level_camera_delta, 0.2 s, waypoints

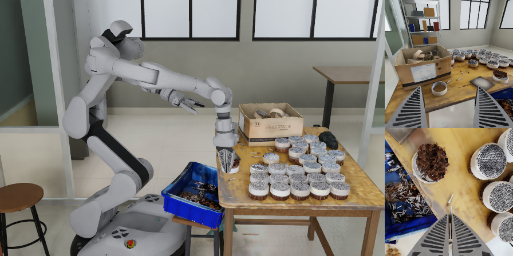R 157 781 1594, 9 99 -12, 85 -14 -52, 3. L 40 660 2115, 88 38 -30, -33 1 -95, 119. Camera 843, 0 34 94, 100 0 0

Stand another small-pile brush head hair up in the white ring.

R505475519486475501497
